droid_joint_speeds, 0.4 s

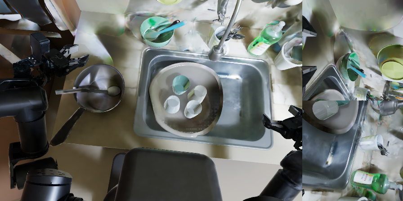R joints 16 -14 -40 -132 14 53 74, 363 -433 251, 76 32 -57, 39 -92 0, 107. L joints -2 29 22 -131 4 66 -61, 467 319 332, 71 -53 -46, -59 -81 1, 51. Camera 138 31 985, 27 2 -96, 12 -99 2

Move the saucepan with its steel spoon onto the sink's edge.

[0.00, 0.00, 0.00, 0.00, 0.00, 0.00, 0.00, 0.00, -0.18, 0.49, -0.37, 0.55, 0.16, -0.38, -0.36, 0.53]
